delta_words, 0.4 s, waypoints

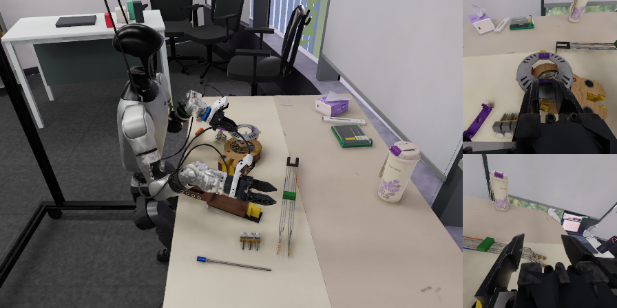R 107 601 642, 97 16 -16, -12 -25 -96, 62. L 11 655 1063, 87 49 -4, -5 1 -100, 22. Camera 768, 0 59 81, 100 0 0

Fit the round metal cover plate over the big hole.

R near 1 ccw 1 L left 5 down 11 near 15 tipleft 1 close 16
